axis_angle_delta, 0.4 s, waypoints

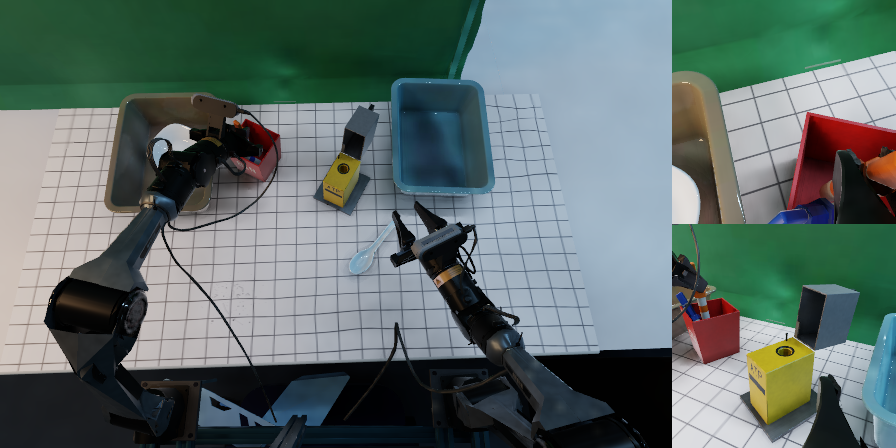R 329 -181 190, 90 41 -13, 42 -91 0, 39. L 536 148 152, 73 -23 -65, -30 -95 0, 17. Camera 73 -32 878, 33 -2 -94, -3 -100 1

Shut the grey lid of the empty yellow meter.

right position: 0.0 0.0 0.0; rotation: -0.24 0.10 -0.97 0.1; gripper: 4.0
left position: 0.0 0.0 0.0; gripper: 6.5
